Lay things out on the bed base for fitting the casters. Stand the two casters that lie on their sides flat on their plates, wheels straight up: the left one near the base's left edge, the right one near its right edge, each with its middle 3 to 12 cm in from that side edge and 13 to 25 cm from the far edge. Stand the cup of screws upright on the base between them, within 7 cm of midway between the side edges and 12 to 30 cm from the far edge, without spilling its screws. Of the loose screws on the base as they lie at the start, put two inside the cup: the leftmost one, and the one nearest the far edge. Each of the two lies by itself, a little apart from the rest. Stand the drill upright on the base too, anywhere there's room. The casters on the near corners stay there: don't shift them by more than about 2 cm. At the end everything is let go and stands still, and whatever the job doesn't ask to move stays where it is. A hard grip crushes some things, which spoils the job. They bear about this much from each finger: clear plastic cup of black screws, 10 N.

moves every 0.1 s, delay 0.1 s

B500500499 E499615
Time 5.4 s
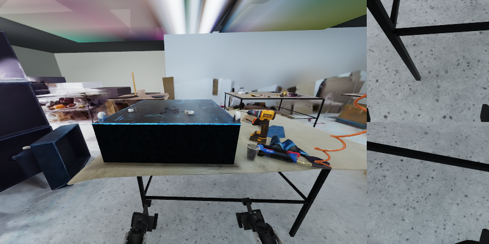C520 R589686366508562578599484502089e581655215 L443687367493562578599513498089e451655215 E500520

R499499502 E500615
R499498502 L502498501 E500568
R499499502 L501498501 E500513
hold
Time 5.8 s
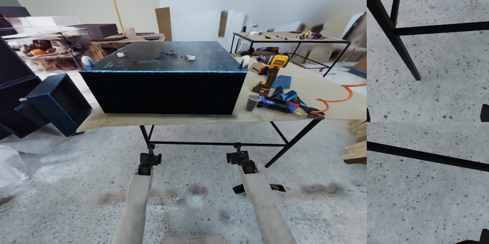C544 R589686364507562578599484504089e582655212 L443687362492562578599513499089e452655210 E500543

hold
R500496495 L503494494499497499500
R500492489501499501500 L505489487498495498500
R500487485501498502500 L511483478498492496500
R502488479500498502500 L512480473497490495500
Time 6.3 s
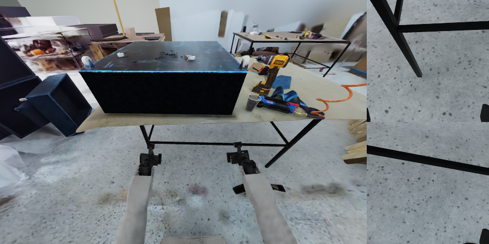C544 R588683363506561579599484504089e582655211 L443684360490563577599513503089e454655209 E500543

R503491483 L511486477498492495500
R501489485500499501500 L513483480498494495500
R499486484500498502500 L510478478497493496500e521498487
R501482483501498502500 L509474475497491496500e500498483
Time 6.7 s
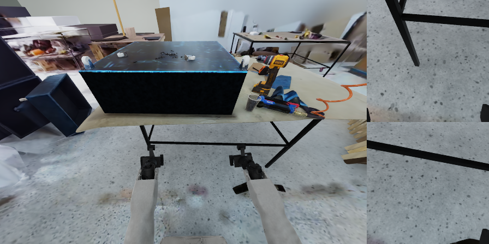C544 R589678355503561579599487507089e585654204 L447676350484567572599508515089e466655203 E500543

R502489488 L508482484499495497500
R502484483500499502500 L509473479497496498500e428497493
R501474477501498503500 L504460472496494499500
R503462475502497503500 L511444472497496498500e432492508
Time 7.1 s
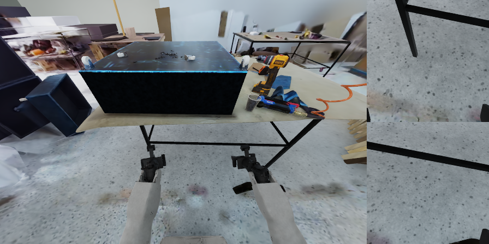C544 R589670349499560580599489509089e587652198 L451668343481570569597502525089e456654200 E500543

R504463477501497503500 L519435473500499497500e457484501
R502478487 L514450482498500498500e477476500
R502473490 L511451491502503499500
R502479494 L503472497497501501500
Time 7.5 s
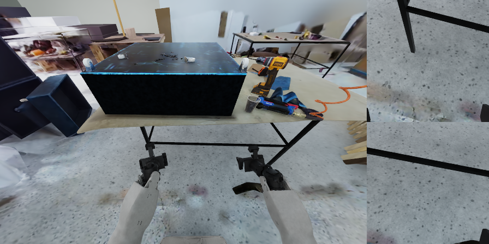C543 R590659341497559581599492510089e587648191 L455650335483571568597499526089e439649200 E500543

R501468492501498502500 L508463495500503500500
R501476494e508465491 L507470496499502500500
R502487497 L502482497496500501500
R504477497 L506470499499504500500
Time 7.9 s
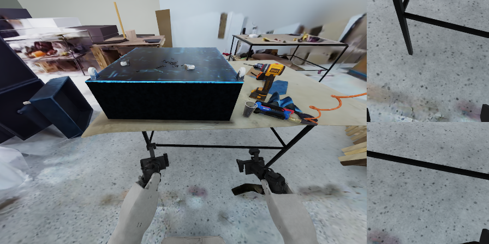C543 R590663340493558581599494513089e590648188 L458651334484571568597499524089e439651199 E500543

R502479497 L506473498497503500500
R502466496501499502500 L507459499501506500500
R502476497 L503467501499503501500
R503469497 L505459501501505501500
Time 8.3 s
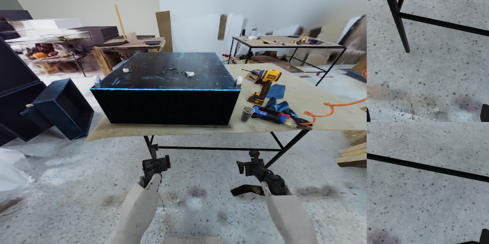C545 R592669335493558581599494513089e592651183 L462657329487573567598498520089e438653195 E500543

R503476498 L506467501498503501500
R504467499501499501500e510466498 L509460501501506500500
R503475499e509466497 L505468501498503501500
R506469499 L505460502500506501500
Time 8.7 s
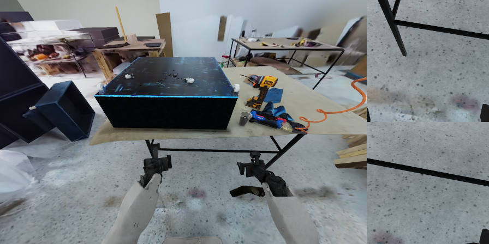C543 R595664340490557582599496514089e597645188 L467649335491572568599499514089e435647203 E500543

R503476500 L504467502498503501500
R503468500500500502500 L504459503501506501500
R503476500 L502466502499503501500
R504469504 L502458505498505501500
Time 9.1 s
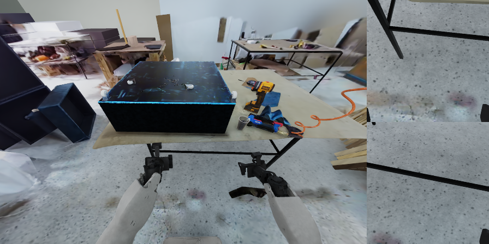C543 R597667336490557582599497514089e597646183 L469649332496573568600499507089e427646203 E500543

R506460508500499501500e512468509 L502445508502508500500
R504469507e511467506 L500457508499505502500
R507468511 L494453511499504503500
R507467513 L496446513499506501500
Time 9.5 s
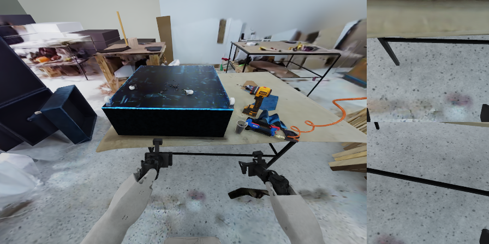C544 R597667340488557582599498516089e599646187 L468644336501572569600499500089e416642211 E500543

R506468515 L494445514500507502500
R504471516501499501500 L486447518501505503500
R504475514 L490454515501505502500
R503484509 L494471509500503502500
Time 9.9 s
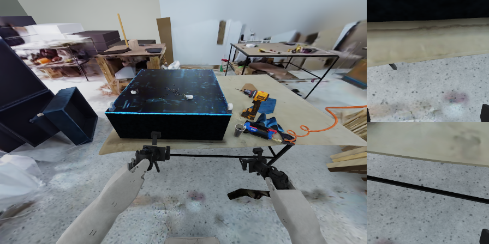C544 R598667344488556582599498516089e600647191 L466637340508573568599498490089e403635221 E500543

R504486509e511489510 L492472510501503501500e472466520
R503485512e513494514 L492470512500505500500e467463525
R506484515499499500500 L485462518501506501500
R503487513 L483467517503502502500
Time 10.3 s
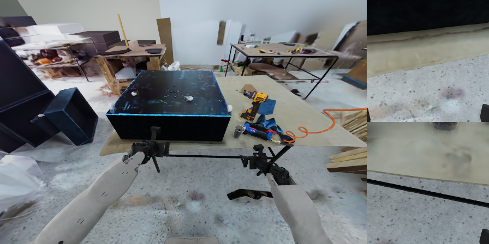C544 R600667347487556582599499516089e603650194 L466632342514574566598497482089e393629227 E500543

R503488513 L487474514502502502500e474466517
R504489514 L493478511500506500500e471460517
R504488516 L483466518501506501500e468454519
R502490512e512495513 L475466521504500503500
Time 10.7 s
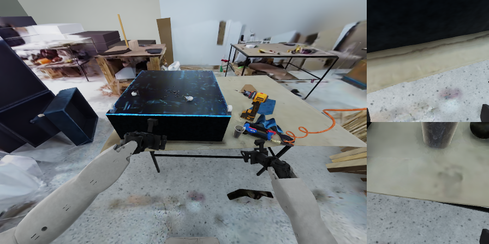C544 R601663351487556582599499516089e605650199 L465626345520574564597495475089e385620234 E500543

R501488514e514494514 L485472516502502501500
R504489515500499499500 L492478512500505499500e482466511
R507488518 L487471516500506500500e477455512
R504490513 L479470517503502502500
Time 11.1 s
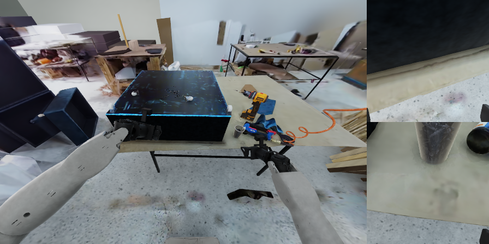C544 R603660357487557581599499517089e610649206 L458614352523573565595497470089e377606240 E500543

R502489513 L480467518503501502500
R502490514499499500500 L487473515501504500500e485462509
R502490515e514492517 L489472515500505500500e485458509
R503490512e515491513 L484469515502502501500e487463506
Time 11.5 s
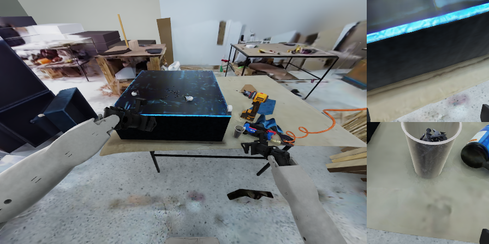C544 R603657361486557581599499517089e611649211 L453606358525572565594498466089e372595243 E500543

R506490511 L482469516503502501500e490468504
R504492511 L487472513503502500500
R502494510 L490480510502501500500
R500494508e511492508 L493487507500502500500e495480503
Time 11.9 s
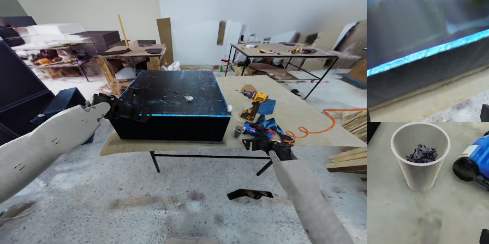C544 R606654366487557581598498518089e616646216 L448595363527570566593499463089e368584245 E500543

R501495506e513491506 L495490505e494478502
R503496504 L493486506
R504495504 L492482507
R502494505 L496488504501501500500
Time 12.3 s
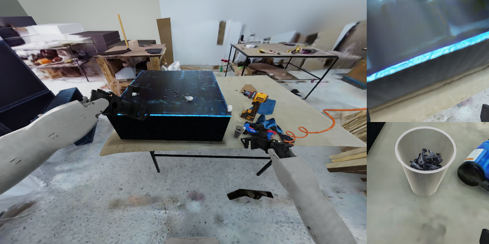C544 R604653368485558580598499519089e619645219 L446593365528570565592500461089e366579246 E500543

R502495506500499500500e512491506 L497493503e496482500
R501496506e514490506 L495494504e495479500
R505494505 L494486505e495480499
R503495504 L494482505503500500500
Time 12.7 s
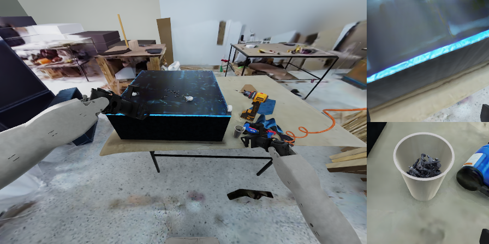C544 R605652370485558580598499519089e622643220 L446593365529572563591499459089e366575246 E500543

R500497502 L496488503
L498497501
hold
hold
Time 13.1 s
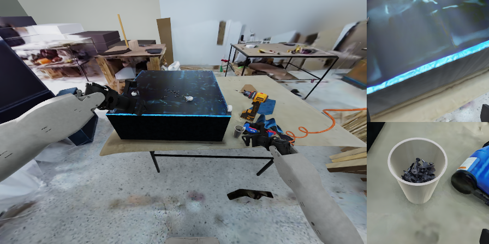C544 R606651371485558580598498519089e623642221 L445589367529570566591500459089e365572246 E500543

hold
R497502507500500501493
R494505514500500501493
R491508524
R490510529e498496526
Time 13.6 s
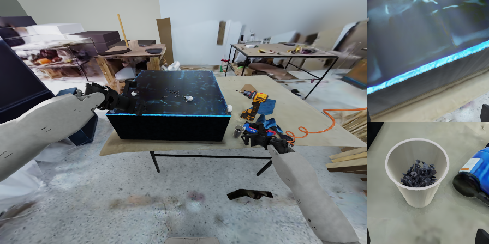C544 R605653373485558580598499519082e622643223 L445589367529570566591500459089e365572246 E500543

R493511530e500494526
R496509526
R501504516
R501503513
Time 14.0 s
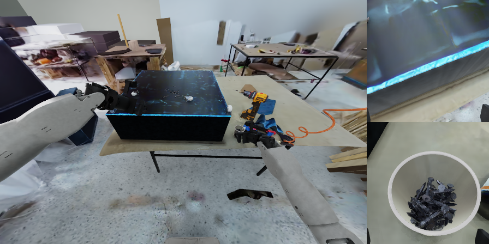C544 R600660384484558580598501519082e620642233 L445589367529570566591500459089e365572246 E500543

R498505513
R499507513e503494511
R497504510e505494509
R499501508501500499488
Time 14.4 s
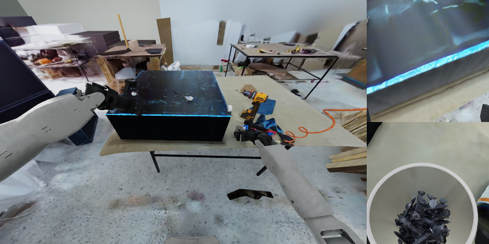C544 R599663388484558580598500519082e619641237 L445589367529570566591500459089e365572246 E500543

R503500507501501499488
R502501507500500499494
R500500505
R500500506
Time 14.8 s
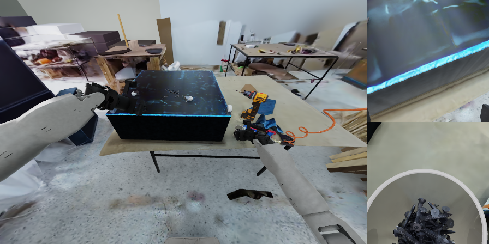C544 R600664391485558580598500518070e619640239 L445589367529570566591500459089e365572246 E500543

R499502506
R499502506e505494505
R500499503e506494503
R500497501
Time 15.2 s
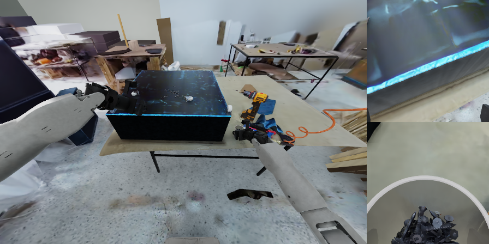C544 R599665393485558580598500519070e619640241 L445589367529570565591500459089e365572246 E500543

R503497501
R502498501
R501498500
R501498500
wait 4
R500498500500500501495
R500498500500500501495
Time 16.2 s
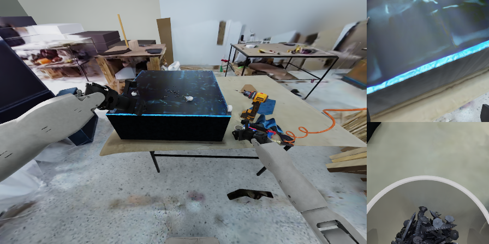C544 R599665393485558580598499519069e620639241 L445589367529570565591500459089e365572246 E500543

R500499500500500500495
R499500500500500500495
hold
hold
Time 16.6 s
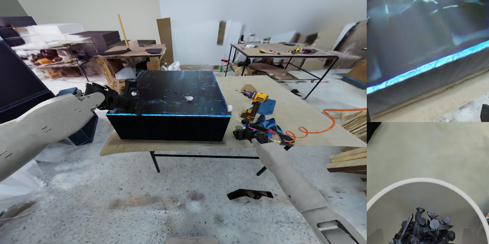C544 R599665393485558580598499519061e620639241 L445589367529570565591500459089e365572246 E500543

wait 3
R499498500
hold
hold
R500494500
R500489500
R499481500e510493502
R500471501e512491503
R503458503
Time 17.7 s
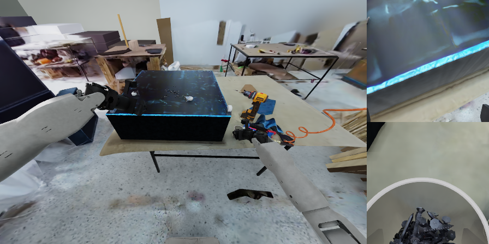C544 R598664392484560579598501520061e621638241 L445589367529570565591500459089e365572246 E500543

R504449505
R501443505
R500442504
R500441503e517482513
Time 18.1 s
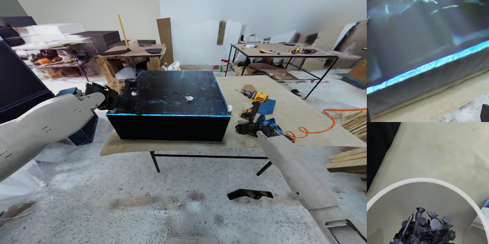C544 R598647392484560579598500520061e625635244 L445589367529570565591500459089e365572246 E500543

R501440503e520479514
R505438504
R505438504503501499500
R501440503
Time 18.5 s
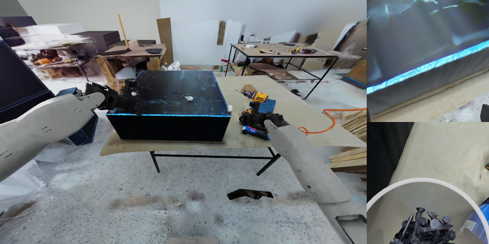C544 R599630392484560579598500520061e630630248 L445589367529570565591500459089e365572246 E500543

R502439502e542452515
R507438503502500497500e542447516
R509433504503501498500e536447516
R508432504504501498500
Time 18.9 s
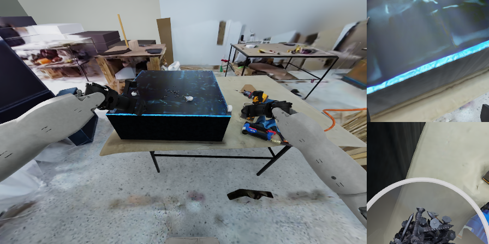C544 R597614392483561578598502520061e641617254 L445589367529570565591500459089e365572246 E500543

R507436504504501499500
R505452503503501499500e518463510
R501462501e516467507
R501469501
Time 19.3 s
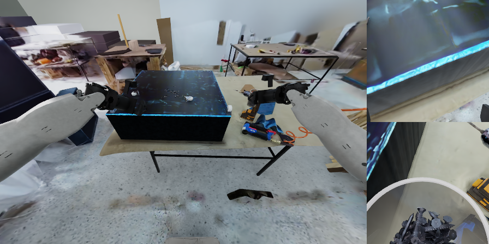C544 R599592393484559579598501519061e651601259 L445589367529570565591500459089e365572246 E500543

R504473502
R503481501e507484502
R500490500e507486500
R503489501
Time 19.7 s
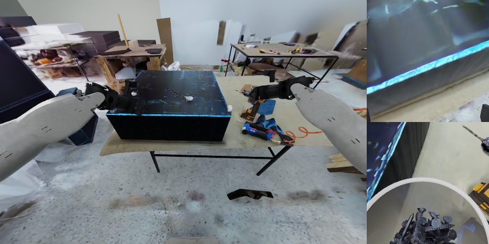C544 R598586393484558580598501519061e653596261 L445589367529570565591500459089e365572246 E500543

R504490501
R502490501
R501492501
R500493501
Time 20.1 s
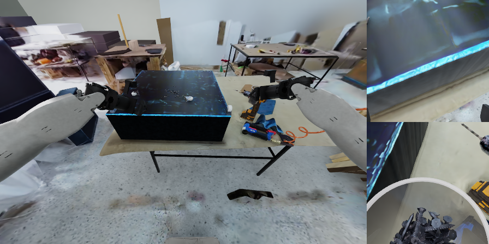C544 R599586393484559579598500519061e654594260 L445589367529570565591500459089e365572246 E500543

R500495501
R501496501
R501498500
hold
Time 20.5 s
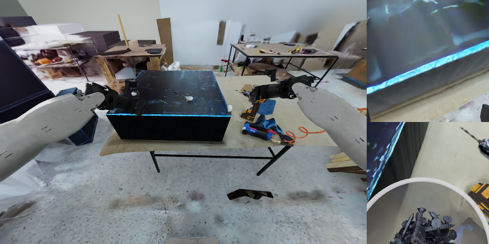C544 R599585393485558580598500519061e654594260 L445589367529570565591500459089e365572246 E500543

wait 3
B505500500
B510501500
B515501500
B518501500
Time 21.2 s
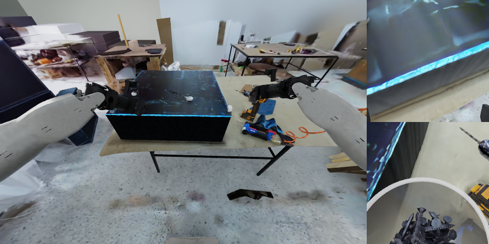C544 R599585393485558580598500519061e654594261 L445589367529570565591500459089e365572247 E500543

B519502500
B519502500
B519502500
B519502500
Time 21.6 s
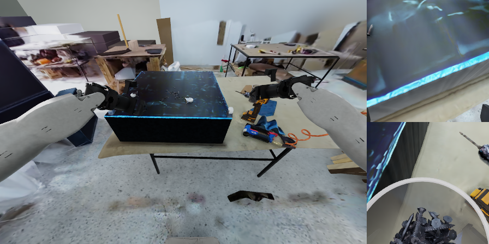C544 R598585395484558580598500520061e653593262 L444588368529570566591500460089e364572247 E500543

B520502500
B520503500
B520503500
B520503500
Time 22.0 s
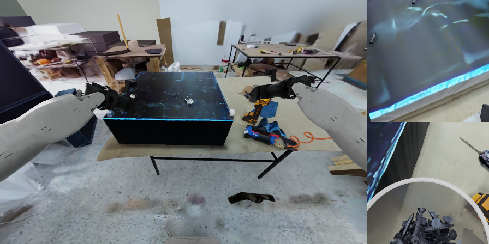C544 R598584395484558580598500519061e654592262 L445587368529570566591500459089e365571247 E500543

B519503500
B519503500
B519503500
B519503500
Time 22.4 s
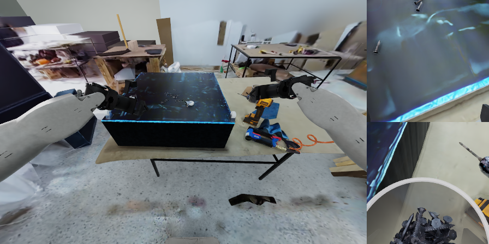C543 R601585392484558580598500519061e657594260 L447589366529570566591500459089e367572245 E500543

B519503500
B519502500
B520502500
B520502500
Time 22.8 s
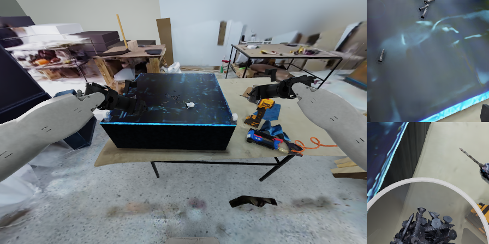C544 R600581394485558580598500518061e653590260 L446585369530570565591500458089e364568250 E500543

B520503500
B520503500
B519503500
B519503500
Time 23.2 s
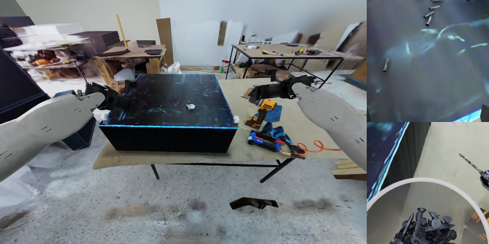C543 R598585394484558580598500520061e654594261 L444589366529570566592500460089e365572245 E500543

B519503500
B519503500
B519503500
B519503500
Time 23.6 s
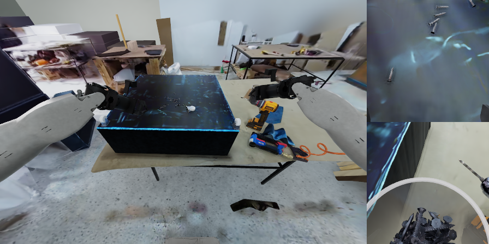C543 R598585396485558580598500518061e653593262 L444588370530570565591500459089e363572250 E500543

B520503500
B520502500
B520502500
B519502500
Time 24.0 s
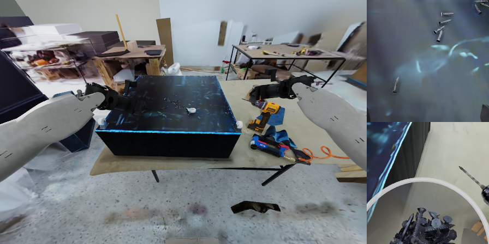C545 R593583392484558580598500519061e648592260 L439587366529570566591500459089e359571245 E500543

B519503500
B519503500
B519503500
B520503500
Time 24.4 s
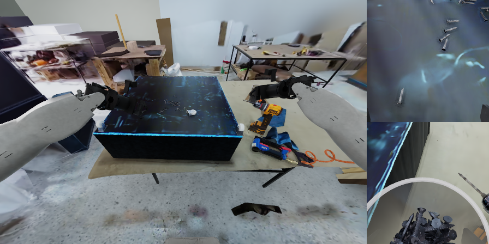C543 R599584394485558580598500518061e653592261 L445587369530570565591500458089e364571250 E500543

B520503500
B520503500
B519503500
B519503500
